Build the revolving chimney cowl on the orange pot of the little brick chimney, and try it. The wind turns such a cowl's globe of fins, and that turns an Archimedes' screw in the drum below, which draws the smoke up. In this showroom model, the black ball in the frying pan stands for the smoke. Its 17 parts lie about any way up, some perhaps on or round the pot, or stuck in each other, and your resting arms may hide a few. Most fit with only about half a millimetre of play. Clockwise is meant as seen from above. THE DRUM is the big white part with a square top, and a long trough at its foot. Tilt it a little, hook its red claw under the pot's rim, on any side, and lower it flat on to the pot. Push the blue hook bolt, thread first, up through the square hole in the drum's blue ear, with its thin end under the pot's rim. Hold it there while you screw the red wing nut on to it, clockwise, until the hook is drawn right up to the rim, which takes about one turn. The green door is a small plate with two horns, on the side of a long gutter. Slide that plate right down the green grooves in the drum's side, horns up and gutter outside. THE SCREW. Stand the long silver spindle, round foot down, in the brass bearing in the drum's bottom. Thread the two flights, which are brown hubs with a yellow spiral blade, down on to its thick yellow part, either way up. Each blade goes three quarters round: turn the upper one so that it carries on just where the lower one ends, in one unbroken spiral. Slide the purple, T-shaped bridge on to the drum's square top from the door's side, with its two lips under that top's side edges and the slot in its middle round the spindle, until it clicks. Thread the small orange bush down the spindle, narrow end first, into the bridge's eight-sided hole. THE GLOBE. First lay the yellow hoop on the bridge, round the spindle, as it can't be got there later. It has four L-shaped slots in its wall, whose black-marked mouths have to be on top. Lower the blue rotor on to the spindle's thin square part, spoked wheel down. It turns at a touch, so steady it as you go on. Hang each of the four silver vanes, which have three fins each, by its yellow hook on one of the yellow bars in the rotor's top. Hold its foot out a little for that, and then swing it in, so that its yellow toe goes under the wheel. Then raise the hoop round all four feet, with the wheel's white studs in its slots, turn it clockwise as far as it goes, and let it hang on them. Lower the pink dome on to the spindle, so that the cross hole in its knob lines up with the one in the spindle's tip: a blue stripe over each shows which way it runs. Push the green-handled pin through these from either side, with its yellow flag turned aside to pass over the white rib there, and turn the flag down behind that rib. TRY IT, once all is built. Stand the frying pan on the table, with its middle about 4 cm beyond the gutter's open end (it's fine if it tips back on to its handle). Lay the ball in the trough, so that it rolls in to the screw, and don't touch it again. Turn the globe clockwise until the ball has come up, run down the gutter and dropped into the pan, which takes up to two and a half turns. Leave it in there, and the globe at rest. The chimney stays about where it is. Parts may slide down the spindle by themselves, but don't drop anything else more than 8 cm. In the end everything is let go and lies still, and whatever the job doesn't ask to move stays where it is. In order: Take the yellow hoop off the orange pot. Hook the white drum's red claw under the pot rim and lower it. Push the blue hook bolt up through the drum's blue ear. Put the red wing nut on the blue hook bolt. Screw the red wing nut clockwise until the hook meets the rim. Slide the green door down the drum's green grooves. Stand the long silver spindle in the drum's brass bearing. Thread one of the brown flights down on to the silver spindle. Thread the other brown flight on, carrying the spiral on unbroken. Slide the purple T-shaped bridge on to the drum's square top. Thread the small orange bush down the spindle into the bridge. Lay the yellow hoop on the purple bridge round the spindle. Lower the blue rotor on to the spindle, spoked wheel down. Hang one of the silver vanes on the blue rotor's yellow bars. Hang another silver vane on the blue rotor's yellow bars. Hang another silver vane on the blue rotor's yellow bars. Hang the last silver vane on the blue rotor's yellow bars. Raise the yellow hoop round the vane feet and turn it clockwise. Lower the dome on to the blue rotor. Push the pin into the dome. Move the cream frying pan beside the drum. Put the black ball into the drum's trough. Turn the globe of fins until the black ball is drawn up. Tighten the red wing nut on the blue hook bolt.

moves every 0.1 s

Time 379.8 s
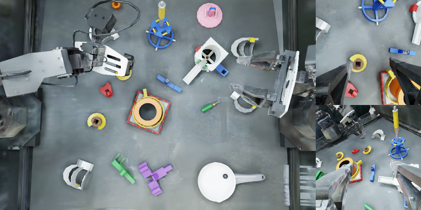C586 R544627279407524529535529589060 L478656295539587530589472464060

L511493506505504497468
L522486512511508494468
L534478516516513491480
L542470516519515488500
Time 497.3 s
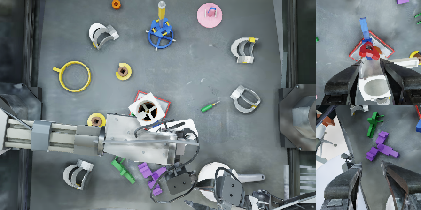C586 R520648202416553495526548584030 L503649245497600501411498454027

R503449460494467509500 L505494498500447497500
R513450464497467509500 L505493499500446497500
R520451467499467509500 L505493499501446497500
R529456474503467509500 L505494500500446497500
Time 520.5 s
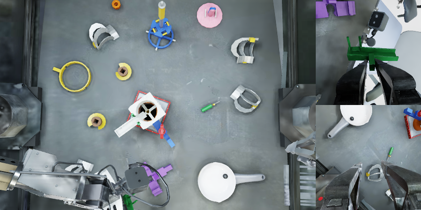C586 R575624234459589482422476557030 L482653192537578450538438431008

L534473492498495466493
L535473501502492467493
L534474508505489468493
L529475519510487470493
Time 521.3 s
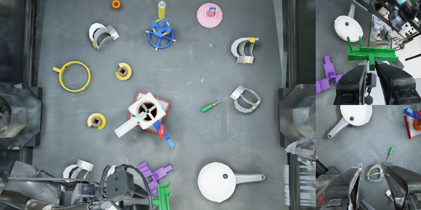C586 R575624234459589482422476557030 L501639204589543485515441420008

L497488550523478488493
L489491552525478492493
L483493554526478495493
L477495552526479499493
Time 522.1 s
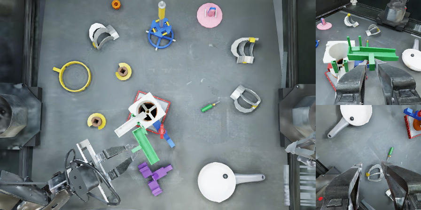C586 R575624234459589482422476557030 L489637237582529549553490416008

L480512522514491504493
L487516513510495503493
L492517508507497502493
L496512504504499501493
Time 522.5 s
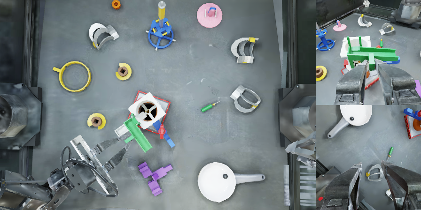C586 R575624234459589482422476557030 L485641241578526557559500419008

L497507502
L499502501
L499502500
L499502500
L499502500
hold
L499502500
L499502501
L499502500
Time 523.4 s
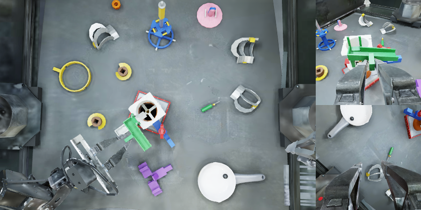C586 R575624234459589482422476557030 L485642242578526557559501419008

hold
hold
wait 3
L501500502499498500493
L502500502498497499493
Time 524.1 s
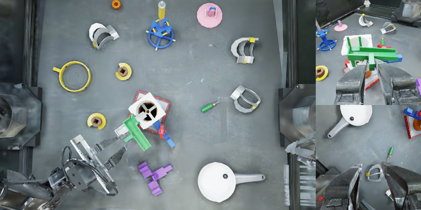C586 R575624234459589482422476557030 L484643242578526557559502419008

L502499502498497498493
L503498501498498499493
L503497501
L502497501
L503497501
L502497501
L503497501
L502497500
L502497500
L502497501
L502498501
L502498501
L502497501
L502497501
L502498501
L502496501
L502497501
L502497501
L502496500
L502497500
L502498500
L503497500
L502497501
L502497500
L503497500
L503496500499499499493
L504495500498500498493
L504495500
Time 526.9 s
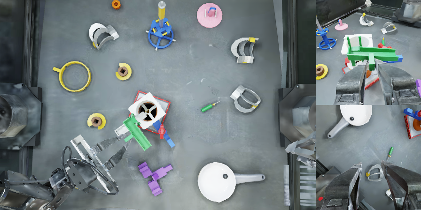C586 R575624234459589482422476557030 L484643242577526558560500420008

L504495501
L503495500
L503495501
L503495501
L503495501
L503495501
L503495501
L503495501
L503495501
L503495501
L503496501
L503495501
L503495501
L503496501
L503495501
L503495501
L503495501
L503495501
L503495501
L503495501
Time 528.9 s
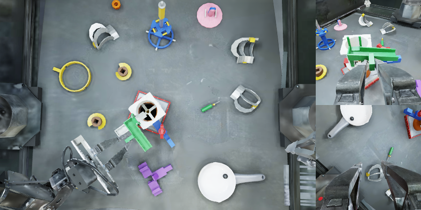C586 R575624234459589482422476557030 L485643241578526558560499420008

L502496501
L501497502
L501498502
hold
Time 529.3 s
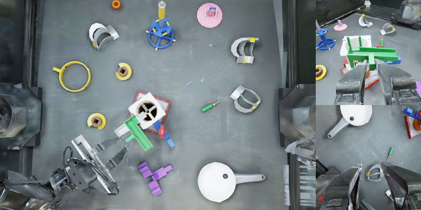C586 R575624234459589482422476557030 L485642242577526558560498420008

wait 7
L498502499501500501493
L496503500502500502493
L496503499
L497503499
L498503498
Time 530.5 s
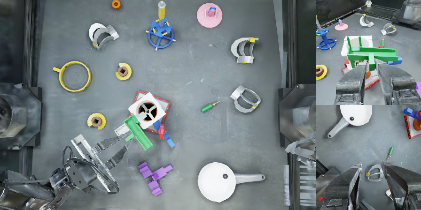C586 R575624234459589482422475557030 L485642242577526559561499421008

L498502498
L498502498
L498503499
L498503498
L498502499
L497502499
L498503498
L498502499
L498502499
L498503499
L498502498
L498503498
L498503499
L498502498
L498503498
L498503499
L498503498
L498502498
L498503498
L498503498
L498503498
L498502498
L498504498
L498506497502502500493
L498507497
L497510497503502501493
L497512498502501502493
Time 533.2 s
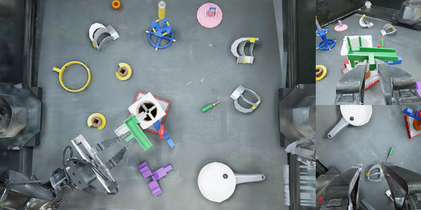C586 R575624234459589482422475557030 L485643242577525558561499420008

L497513498
L497513499
L498513499
L498515499
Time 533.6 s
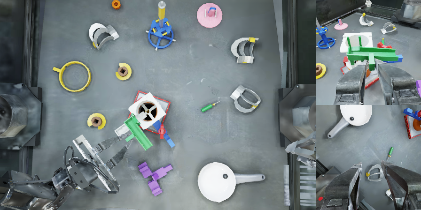C586 R575624234459589482422475557030 L485645242577525559561499421008

L498513499
L498513499
L498514499
L497514500
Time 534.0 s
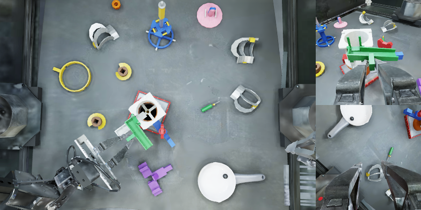C586 R575624234459589482422475557030 L485648242577525559561499421008

L497514500
L497514500
L498513499
L497513500
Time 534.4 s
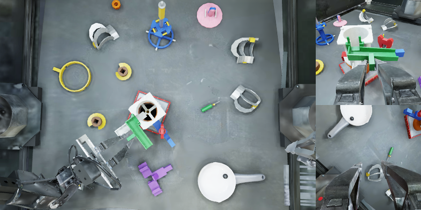C586 R575624234459589482422475557030 L485650242577525559561499421008

L497514500
L498513500
L497510500
L497508499
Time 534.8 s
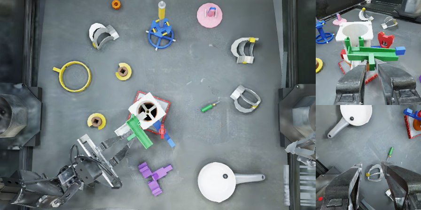C586 R575624234459589482422475557030 L485652242577525559561499421008

L497507500
L497506500
L497506500
L497506500
L498505500
L497506500
L497506500
L497505500
L498506500
L498506500
L497506500
L497506499
L497506500
L498505500
L498505500
L497506500
L497506499
L498505500
L498505499
L498505500
L498505500
L497505500
L497506500
L498506499
L498507499
L498507499
L498506499
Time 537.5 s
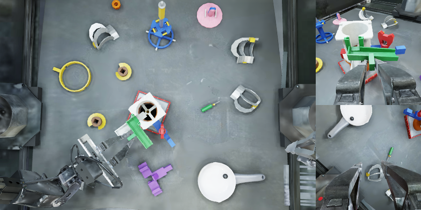C586 R575624234459589482422475557030 L485653242577525559561499421008

L498505499
L498505499
L498504499
L498503499
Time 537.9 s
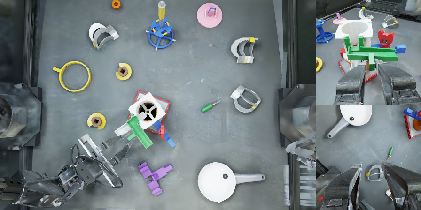C586 R575624234459589482422475557030 L485654242577525559561500421008

L498503499
L498503500
L498503499
L498502499
L498502499
L498502499
L498503499
L498503500
L498502500
L498503499
L498502499
L498503500
L498502499
L498502499
L498503500
L498502499
L498502499
L498502500
L498502499
L498502499501500501514
L499502499501500501513
L498502500500500501510
hold
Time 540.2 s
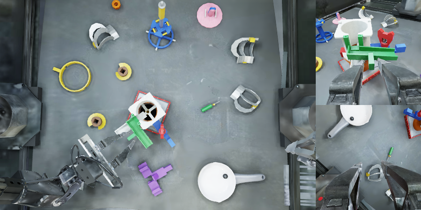C586 R575624234459589482422475557030 L485654241577525558560500420019

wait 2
L492496496501500500500
L485491493
L481483493501500498500
L480478498502500497500
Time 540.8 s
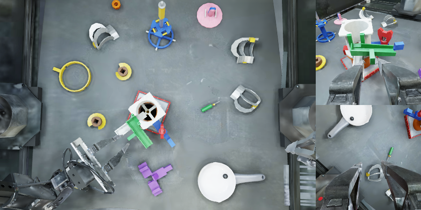C586 R575624234459589482422475557030 L480651239577524559560501420019

L481472513504499494506
L483469524505498493506
L490467537507498490500
L496468547509498488500
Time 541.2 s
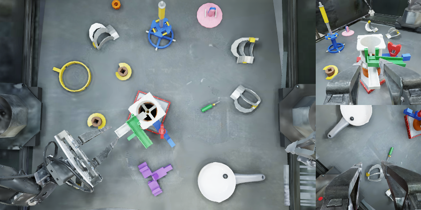C586 R575624234459589482422475557030 L475641247579513560560501420025

L505473557510498488500
L511478561511499488500
L514487563511501490500
L514493563510503492500
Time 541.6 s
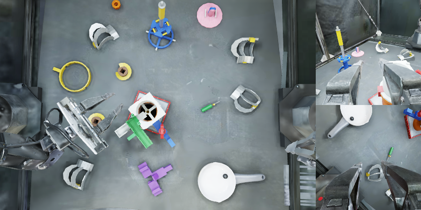C586 R575624234459589482422475557030 L479634268579494561561501421025

L510505560508505497500
L507513557506506500500
L503523553503507503500
L501529551499507505500
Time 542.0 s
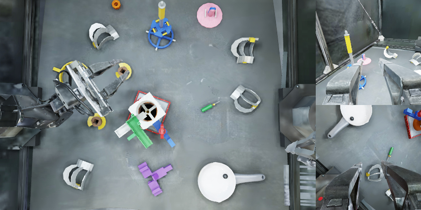C586 R575624234459589482422475557030 L482638288583489554555505417025

L503533548496507505500
L507537546495506505500
L513534544495505503500
L517532542495504502500
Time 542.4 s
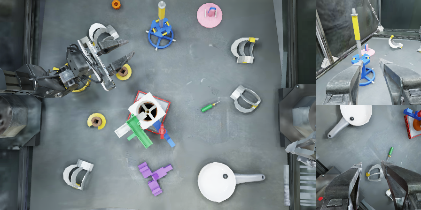C586 R575624234459589482422475557030 L485650304588497548548503412025

L519526538496503502500
L520521533497502501500
L519512526
L518507521
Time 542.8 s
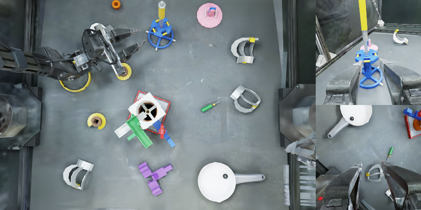C586 R575624234459589482422475557030 L491657313589500545545501411025

L512502514
L505499510
L500498508
L500497507
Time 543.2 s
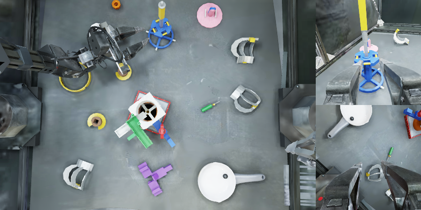C586 R575625234459589482422475557030 L494658314589500545545501411025

L500497507
L499498507
L499497507
L499498507
L499497507
L499497507
L499497507
L499498507
L499497507
L499498506
L499497507
L499497506
L499498506
L499497507
L499498507
L499497507
L499498506
L499497507
L499497507
L499497507
L499497507
L505496512
L511496516499497498500
L515495520499497498500
L515495521499497498500
